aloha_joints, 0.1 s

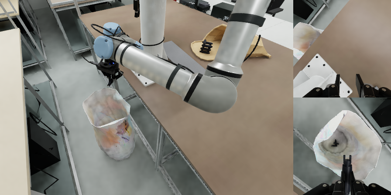R joints -37 -54 99 -87 69 -109, -321 -21 52, -18 13 -97, -68 70 22, 12. L joints 9 -89 -156 -75 -95 131, 21 254 258, -26 -5 -96, 71 66 -23, 33. Camera -474 -682 634, 34 57 -75, 85 -52 -2
[0.153, -1.559, -2.719, -1.301, -1.650, 2.289, 0.37, -0.644, -0.936, 1.730, -1.511, 1.199, -1.910, 0.13]

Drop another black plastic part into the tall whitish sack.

[0.153, -1.559, -2.719, -1.301, -1.650, 2.289, 0.37, -0.701, -0.825, 1.551, -1.411, 1.163, -1.794, 0.00]
